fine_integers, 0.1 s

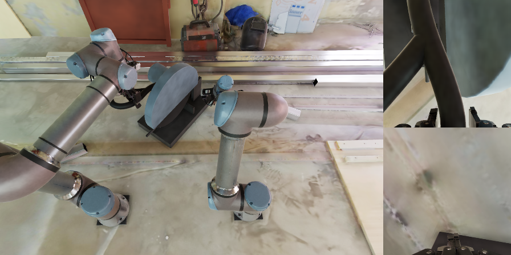R 641 -211 44, 36 11 -93, -77 59 -22, 0. L 384 188 356, -23 -17 -96, -64 -71 29, 40. Camera -191 -41 1084, 52 -2 -85, -3 -100 1
64063,-21095,4393,-12667,24558,-886,0,38422,18751,35607,26890,-10386,-2298,4009

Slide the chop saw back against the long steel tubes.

64755,-20617,4403,-12646,24518,-811,3,37888,18129,35621,26896,-10003,-2313,3988
